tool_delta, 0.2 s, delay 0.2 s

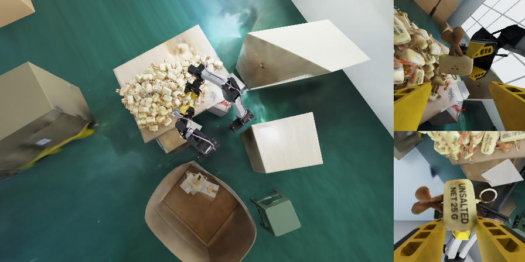R -63 1148 368, -53 45 -72, 73 67 -12, 43. L -81 1167 305, 16 8 98, 63 -78 -4, 94. Camera 1439, 0 99 11, 100 0 0

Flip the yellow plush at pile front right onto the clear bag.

R495498499502498503489 L509504504498503505501
